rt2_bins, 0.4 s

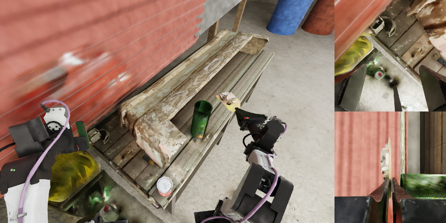R 383 -396 263, 100 -3 -2, -2 1 -100, 4. L 275 291 309, 84 0 -55, 0 -100 -1, 87. Camera -72 -33 823, 65 -5 -76, -9 -100 -2

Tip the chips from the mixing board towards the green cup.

0 102 163 125 128 128 150 255 128 128 128 128 128 128 0
